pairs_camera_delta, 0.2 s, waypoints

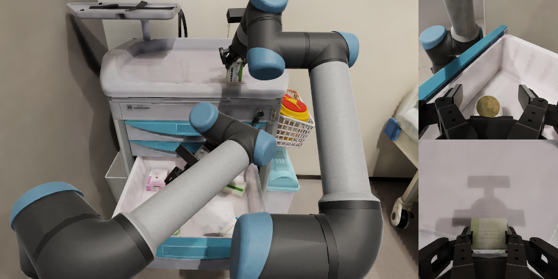R 81 -235 817, -16 21 96, 97 -13 19, 33. L -114 187 749, -64 77 -4, -58 -45 68, 70. Camera 1270, 0 -83 -56

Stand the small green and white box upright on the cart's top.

R: position x=-1 y=+2 z=+3 grip=-33 | L: position x=+2 y=+4 z=+3 rotation rx=+0.2 ry=-1.6 rz=-0.3
